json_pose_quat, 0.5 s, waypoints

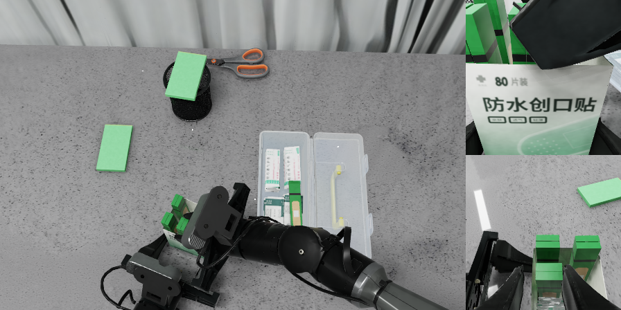R 245 104 115, 28 80 -53, 94 -33 0, 27. L 241 111 32, 92 -33 -21, -34 -94 -1, 76. Camera 3 5 859, 45 4 -89, 4 -100 -2
{"right": {"position": [0.245, 0.104, 0.115], "rotation": [0.278, -0.714, -0.506, -0.397], "gripper": 0.027}, "left": {"position": [0.241, 0.111, 0.032], "rotation": [0.106, 0.765, -0.140, 0.620], "gripper": 0.076}}

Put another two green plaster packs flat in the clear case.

{"right": {"position": [0.248, 0.111, 0.116], "rotation": [0.275, -0.715, -0.506, -0.397], "gripper": 0.026}, "left": {"rotation": [0.106, 0.766, -0.143, 0.618], "gripper": 0.074}}
